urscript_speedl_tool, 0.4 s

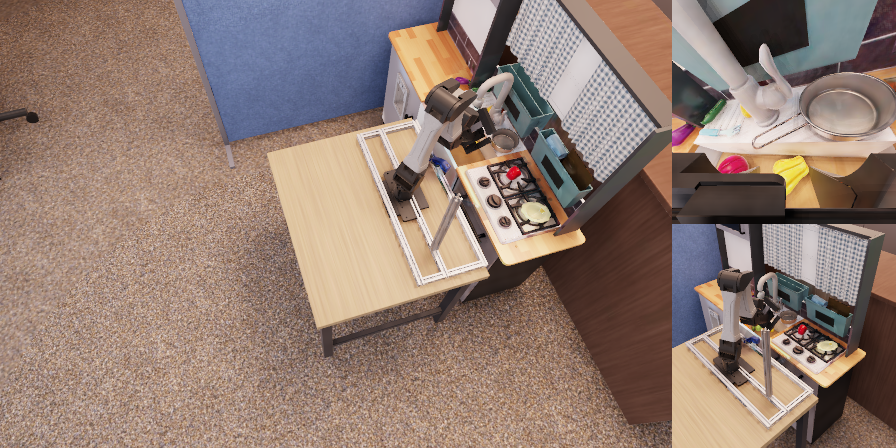R 502 1342 1062, 71 51 48, 36 33 -87, 73. Camera 1454, 0 89 46, 100 0 0

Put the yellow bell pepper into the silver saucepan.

speedl(in_tool([-0.011, 0.001, 0.025, 0.00, 0.00, 0.00]), a=5)
rq_move(0)
